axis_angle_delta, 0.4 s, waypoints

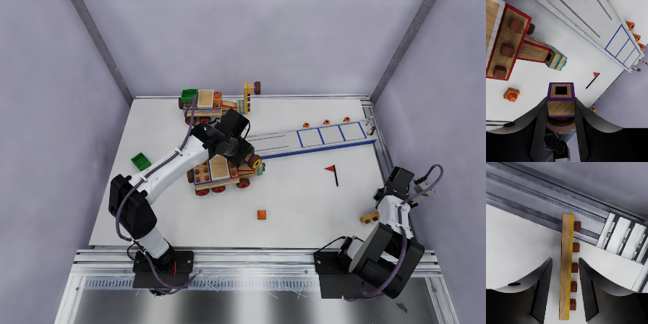R 178 -483 51, 21 -61 -76, -94 -34 1, 34. L 302 18 202, 44 -25 -86, 61 -61 50, 31. Camera -173 15 960, 51 2 -86, 1 -100 -2

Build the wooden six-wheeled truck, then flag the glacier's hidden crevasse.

right position: -0.1 0.0 -1.4; rotation: 0.31 0.91 -0.29 0.9; gripper: 3.4
left rotation: -0.48 0.29 0.83 0.1; gripper: 0.0
